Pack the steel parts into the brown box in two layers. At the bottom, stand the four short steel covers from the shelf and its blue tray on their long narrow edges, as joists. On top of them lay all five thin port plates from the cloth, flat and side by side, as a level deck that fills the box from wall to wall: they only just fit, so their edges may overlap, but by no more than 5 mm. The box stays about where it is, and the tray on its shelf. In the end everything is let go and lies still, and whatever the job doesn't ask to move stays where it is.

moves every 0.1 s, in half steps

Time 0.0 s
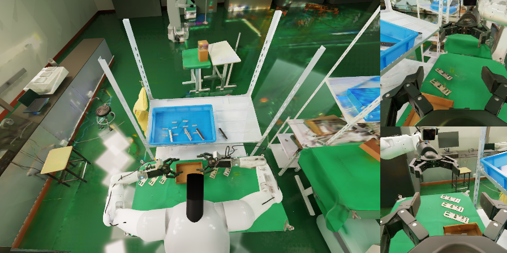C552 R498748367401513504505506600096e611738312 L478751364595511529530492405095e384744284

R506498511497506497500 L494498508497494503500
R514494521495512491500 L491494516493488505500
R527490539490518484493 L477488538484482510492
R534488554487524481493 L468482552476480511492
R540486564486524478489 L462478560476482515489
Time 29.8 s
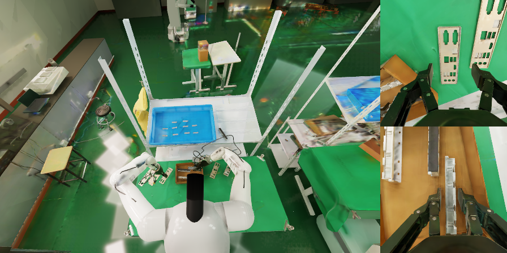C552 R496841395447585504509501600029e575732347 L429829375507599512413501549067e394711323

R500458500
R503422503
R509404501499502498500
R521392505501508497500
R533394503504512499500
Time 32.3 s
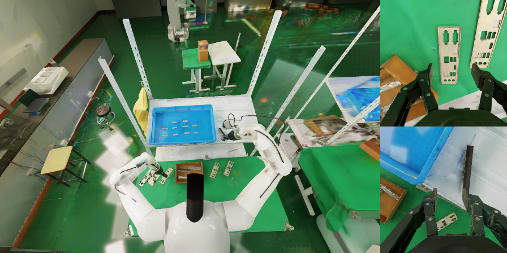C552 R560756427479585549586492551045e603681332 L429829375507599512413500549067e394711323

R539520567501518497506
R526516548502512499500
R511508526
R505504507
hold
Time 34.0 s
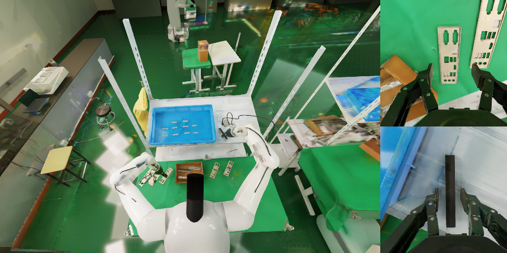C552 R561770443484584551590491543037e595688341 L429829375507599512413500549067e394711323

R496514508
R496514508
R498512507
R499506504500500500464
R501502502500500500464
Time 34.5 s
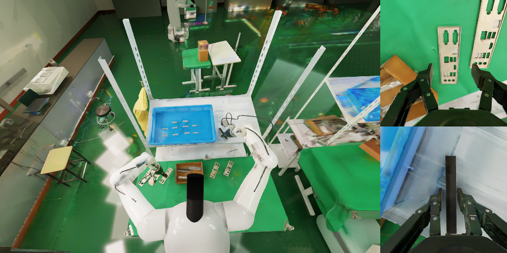C552 R561773445484584551590491543021e594689342 L429829375507599512413500549067e394711323

R500500500500500500474
R500500500500500500486
R500500500500500500486
R500500500500500500486
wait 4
R499478503
R499456504
R496420508
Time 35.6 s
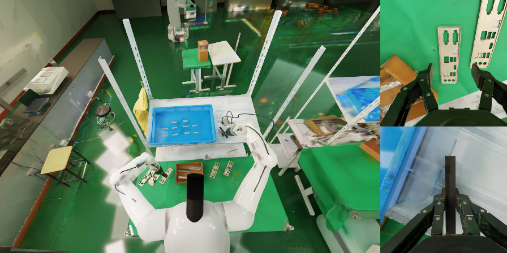C552 R562767445485585551590490543015e592686342 L429829375507599512413500549067e394711323

R494398508
R489398504
R486414496500498500490
R480444475498492501490
R473464459498490501490
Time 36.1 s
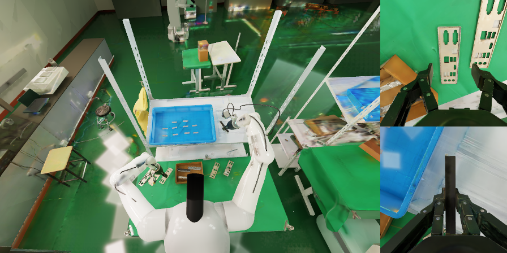C552 R559748443483585550588490546015e586675342 L429829375507599512413500549067e394711323

R467486427497484499490
R461494408497480499490
R459498396496476499490
R457496397496476499490
R457500397496476499490
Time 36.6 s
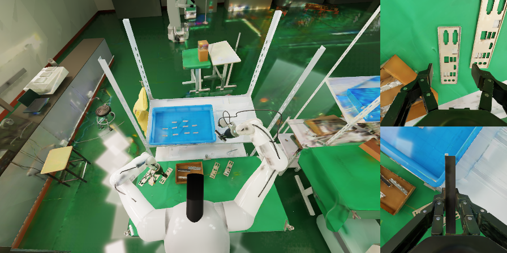C552 R548747419475587543578491562015e597674334 L429829375507599512413500549067e394711323

R454504395496476499490e536484457
R450520401494474500490e526486465
R446534409491472499490
R445558424487470498490
R444574437485470499490
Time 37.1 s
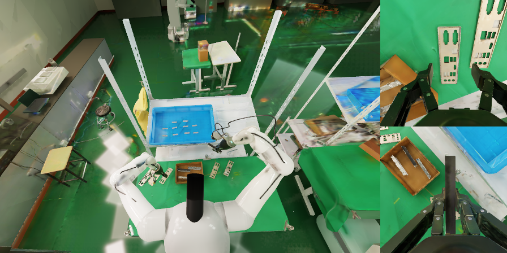C552 R535757396468590529560496580015e601675331 L429829375507599512413500549067e394711323

R443588452485472501490
R442594463488472502490
R445598471490474501490
R445598471492474501490e474538535
R448600472494476500490e474542535
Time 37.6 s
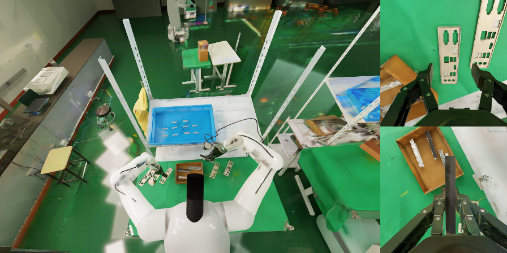C552 R521781388462592512539504592015e597686339 L429829375507599512413500549067e394711323

R448600472494478500490
R448600472497476499490
R446600475497478499490
R448600472500478500490
R448600474502480499490
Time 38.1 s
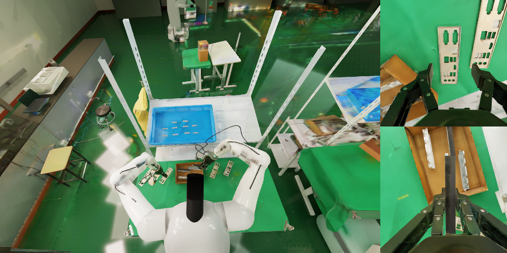C552 R509804382461592503522506597015e590698346 L429829375507599512413500549067e394711323

R450596473504480499490
R450592473504480499490
R460572478504484499490
R471552485504490499490
R486524496e490526501
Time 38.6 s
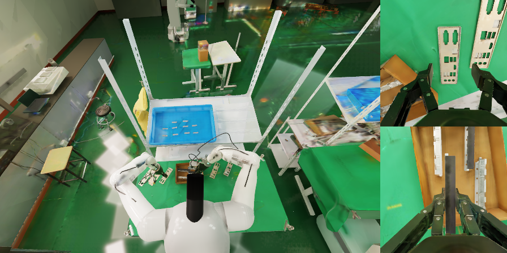C552 R499824377462593501508503600015e582709350 L429829375507599512413500549067e394711323

R494508496e499516498
hold
hold
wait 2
R500516500 L505512509
R500532500 L512526517
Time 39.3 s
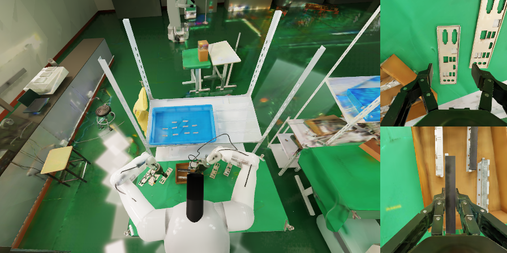C552 R498827376462592501508502600015e581712350 L430830376507599512412500548067e395712324

R500546500503502501490 L520540520500500500490
R500546500 L519542519500500500490
R501540497 L516538515500500500493
R503524503502502499490 L510522509
R501520502 L506518504
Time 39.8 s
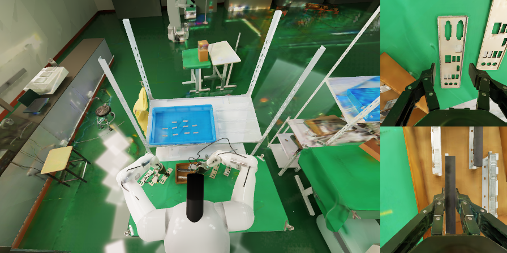C552 R498835376461592503509501600015e581718349 L433838380507599512412501548058e399717327

R500522500 L503518503
R502522499 L504520501
R501518502 L503516501
R501516502 L502516499
R501516502 L502514499
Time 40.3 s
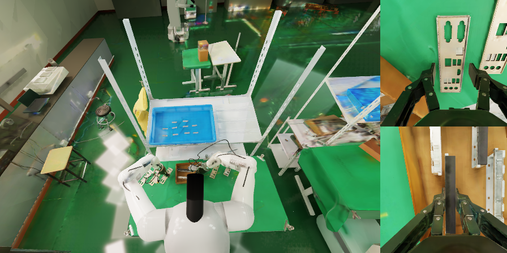C552 R498840376461592503509501600015e580721349 L433842380507599512412501548058e400719328

R501516502 L502512499
R501514502 L503510501
R503508501500500500516 L502506499500500500460
R501504502502500499516 L502504499500500500460
R501502502500500500514 L502502499500500500460
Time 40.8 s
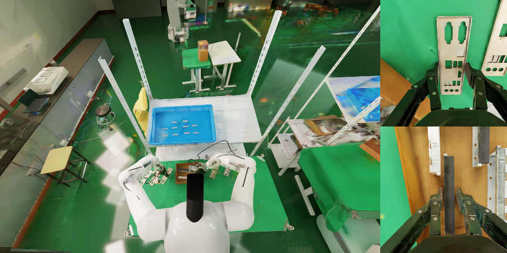C552 R498842376462592503509500600027e580722349 L433843380507599512412501547045e401720328

R502502499500498500505 L500502500500500500460
L500502500500502500460
L500502500500502500460
hold
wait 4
R500478500
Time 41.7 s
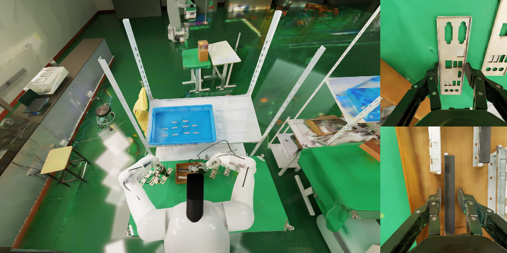C552 R498841376462592503509501600029e580721349 L433843380507599512412501548045e401720328

R500454500
R504426505500498500500
R508412506499494498500
R523426511504484492507
R536448511509476488507
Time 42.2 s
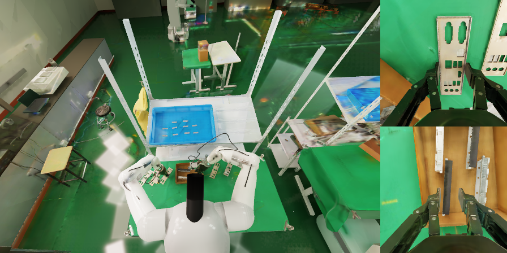C552 R501825377465594501500499600033e581711350 L433843380507599512412501548045e401720328

R546474511510470486511
R547488513510466486508
R550498514507468485511
R547500513507468485507
R549502512507468485510 L500480500
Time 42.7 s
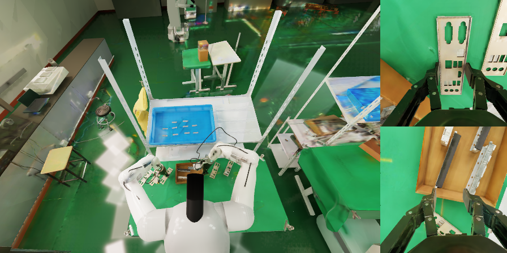C552 R513823380477597500469493595047e579706351 L433842380507599512412501548045e401719328

R550504514508468487507 L500456500
R550506516507468485509 L503420501
R550508514509468484506 L505400502500498500490
R548508515509466484508e494502502 L524412506502488499490
R550510514509466484506 L541432507502480499490
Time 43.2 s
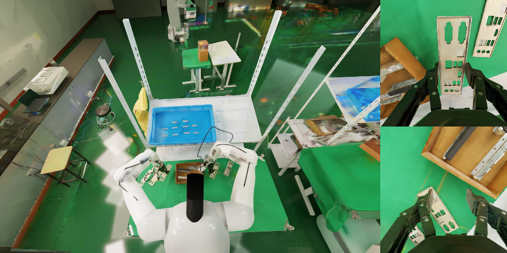C552 R524825383488599502443492582057e577705352 L434825381507599513410500543045e399710328

R547512513508468487507 L565462504500474500490
R546514511507466485505 L581480507500468500490
R551514512509466484506 L589496506500468500490
R548516510509466484500 L583500506500468500490
R545516514508468487505 L583500506500468500490
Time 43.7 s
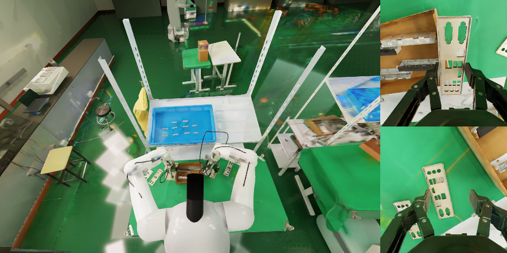C552 R536829386501600508419496558067e578705352 L455820382503599514400502510045e413706337

R545516514508468487500 L580502505501468502490
R537512508507476489500 L563502503501476502490
R527510505504484492500 L547502500500486500490
R514504504502492495500 L520502501498492501490
R507502502 L508502499
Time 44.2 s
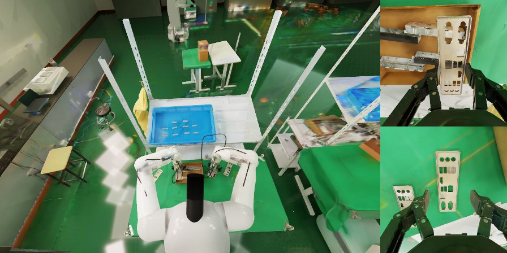C552 R543831388506599513410500544069e579706352 L466821383500599514400501492045e425706343

hold
L503500497
L503500497
L504500499
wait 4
R505512509500500500496
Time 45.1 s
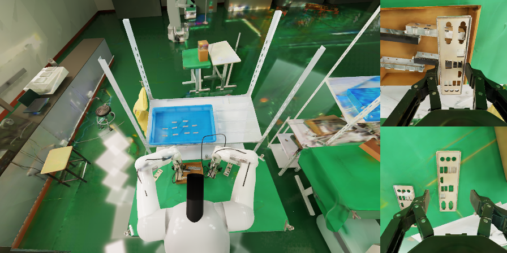C552 R543831388506599513410500544069e579706352 L466821383500599514400501493045e425707343

R510524517
R513538523500500500490 L502518499
R512540521501500502491 L503532497502502499490
R510534517501502502494 L501534497
R508526510 L497528499
